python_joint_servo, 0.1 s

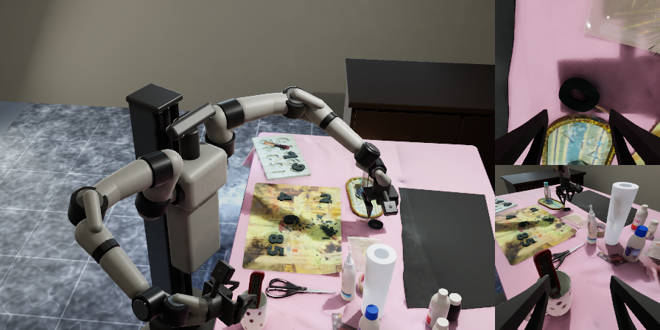R joints -70 92 -75 -96 77 -23 -80, 421 -270 234, 18 95 -27, 98 -19 1, 57. L joints -84 58 -88 -75 33 43 -57, 476 412 53, 1 1 -100, -73 -68 -1, 58. Torso joints 440. Base. Camera 1005 -1073 1285, -48 67 -56, 81 58 0
right.servo_j([-1.216, 1.606, -1.317, -1.682, 1.342, -0.395, -1.388])
right.gripper.move(0.057)
left.servo_j([-1.469, 1.018, -1.538, -1.307, 0.578, 0.748, -0.987])
left.gripper.move(0.058)
torso.move(0.440)
base.move(0.000, 0.000, 0.000)

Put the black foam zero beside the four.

right.gripper.move(0.058)
left.servo_j([-1.464, 1.018, -1.535, -1.307, 0.578, 0.748, -0.984])
